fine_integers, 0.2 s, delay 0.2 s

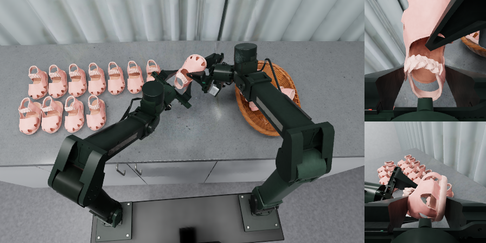R 437 -50 234, 41 85 -32, 87 -47 -13, 50. L 434 -19 194, 78 -59 -22, -63 -70 -35, 59. Camera -23 17 823, 41 -3 -91, -7 -100 0
43652,-4983,23356,-18619,-9952,-12223,5042,43402,-1874,19367,20291,-11321,18453,5853

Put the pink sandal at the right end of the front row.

43603,-4959,23271,-18641,-9925,-12164,7428,43372,-1780,19280,20288,-11429,18482,5226
